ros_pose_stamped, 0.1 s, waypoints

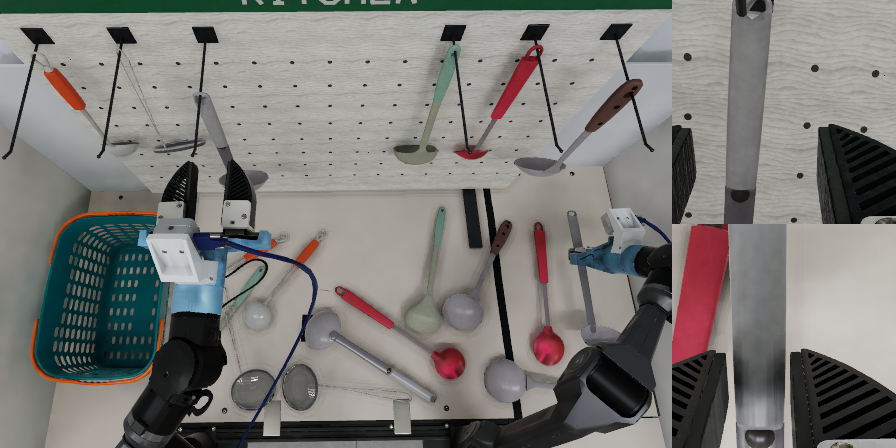R 385 -556 93, 35 7 -93, 4 -100 -6, 24. L 402 155 497, 100 -5 7, -6 -99 10, 46. Camera 148 4 1021, 32 -2 -95, -2 -100 1
right_pose: {position: {x: 0.3845, y: -0.5557, z: 0.0928}, orientation: {x: -0.983, y: -0.017, z: -0.179, w: 0.033}}
right_gripper: {position: 0.0238}
left_pose: {position: {x: 0.4023, y: 0.1549, z: 0.4972}, orientation: {x: 0.683, y: 0.017, z: 0.728, w: 0.055}}
left_gripper: {position: 0.0461}

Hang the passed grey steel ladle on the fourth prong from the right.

right_pose: {position: {x: 0.3787, y: -0.5149, z: 0.1094}, orientation: {x: -0.983, y: -0.018, z: -0.181, w: 0.034}}
right_gripper: {position: 0.0000}
left_pose: {position: {x: 0.3955, y: 0.1434, z: 0.5019}, orientation: {x: 0.697, y: 0.024, z: 0.708, w: 0.108}}
left_gripper: {position: 0.0476}
